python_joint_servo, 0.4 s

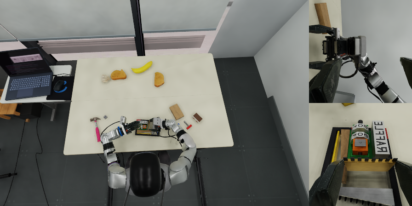R joints -46 -38 57 34 34 -9 50, 298 -19 49, 11 87 -48, 99 -13 1, 62. L joints -28 19 17 24 -112 87 8, 284 47 168, 34 -94 1, 0 1 100, 73. Camera 68 -35 1104, 35 -2 -94, -7 -100 0
right.servo_j([-0.805, -0.657, 1.000, 0.586, 0.600, -0.149, 0.869])
right.gripper.move(0.062)
left.servo_j([-0.494, 0.333, 0.295, 0.417, -1.951, 1.522, 0.135])
left.gripper.move(0.073)

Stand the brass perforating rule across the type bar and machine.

right.servo_j([-0.818, -0.577, 1.007, 0.732, 0.571, -0.212, 0.893])
right.gripper.move(0.050)
